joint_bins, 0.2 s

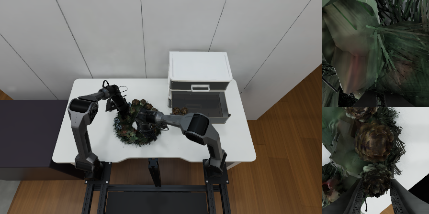R joints 61 115 -81 -2 60 113, 176 42 106, 1 2 -100, -75 -66 -2, 31. L joints -13 120 -72 -21 57 -100, 318 153 51, -22 -33 -92, 96 10 -27, 1. Camera -184 -22 1040, 49 -2 -87, -2 -100 1

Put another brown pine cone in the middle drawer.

128 128 128 128 128 128 0 128 128 128 128 127 128 8
